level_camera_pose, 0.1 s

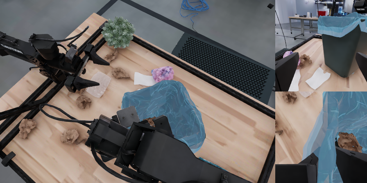R -23 505 103, -15 89 42, 94 0 35, 17. L -133 527 306, 95 2 -31, -31 -5 -95, 80. Camera 710, -1 91 41, 100 1 0
R494626276485589542594500535017 L467632327595502469469495405080

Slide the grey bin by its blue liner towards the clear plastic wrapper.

R493626276484589542594500535000 L467632327595503469469495405080
